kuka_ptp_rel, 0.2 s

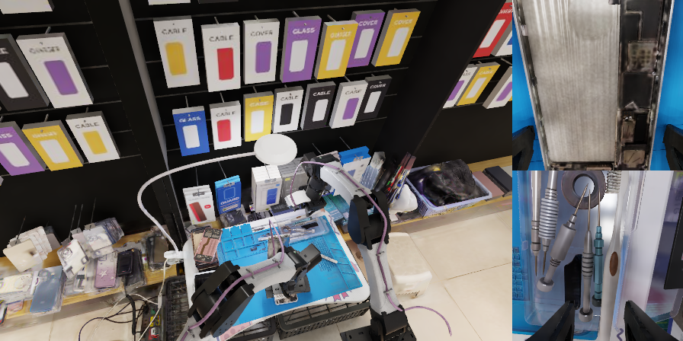R joints 8 135 120 -77 -10 -91, 446 -221 79, -4 17 -98, 99 15 -1, 33. L joints -64 128 94 -53 -5 -61, 200 -71 13, 10 0 -99, -6 -100 -1, 88. Camera -139 99 1000, 66 -14 -74, -21 -98 0

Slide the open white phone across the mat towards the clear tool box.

R: GRIP(31.7)
L: PTP_REL {A1 0.31, A2 -4.07, A3 -1.56, A4 -2.00, A5 -1.70, A6 1.60}
L: GRIP(89.6)
